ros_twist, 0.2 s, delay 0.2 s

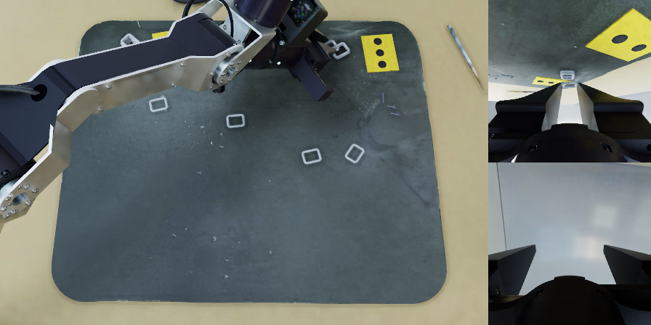R 233 -359 174, 98 -19 2, 19 97 -12, 88. L 409 -116 35, 38 -66 -65, 87 49 0, 19. Camera -7 -5 706, 35 0 -94, -1 -100 -1

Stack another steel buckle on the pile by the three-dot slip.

right_twist: {linear: {x: 0.000, y: 0.000, z: 0.000}, angular: {x: 0.00, y: 0.00, z: 0.00}}
right_gripper: {position: 0.088}
left_twist: {linear: {x: 0.002, y: -0.004, z: -0.028}, angular: {x: -0.02, y: -0.01, z: -0.03}}
left_gripper: {position: 0.017}
